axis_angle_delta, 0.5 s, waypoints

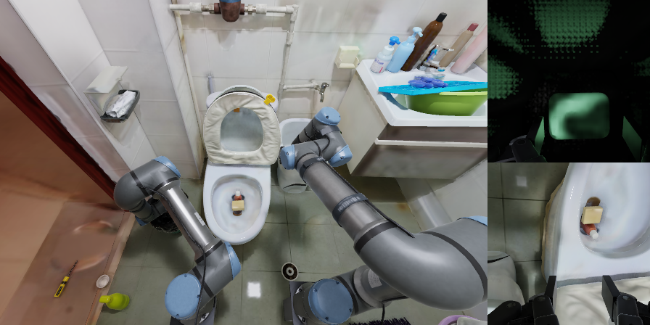R 521 -139 638, 10 29 -95, -8 95 29, 44. L 475 505 40, -24 -10 -96, -61 79 7, 73. Camera -65 45 1371, 62 1 -79, 3 -100 1

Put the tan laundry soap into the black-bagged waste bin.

left position: -0.2 0.1 5.7; rotation: -0.10 -0.53 0.84 0.1; gripper: 7.3
